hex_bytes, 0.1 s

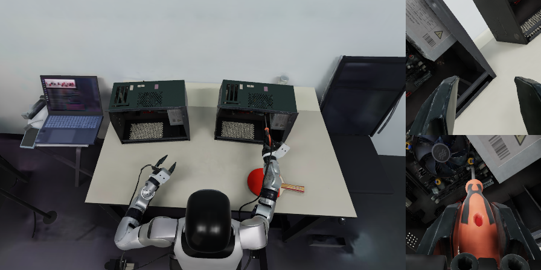R 309 896 604, 8 5 100, 80 60 -9, 22. L -135 923 500, 52 0 86, 70 57 -43, 45. Camera 1047, 1 82 57, 100 -1 0

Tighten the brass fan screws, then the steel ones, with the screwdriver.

80F7D77E77F280B5E9FFF8008008008008008006EC
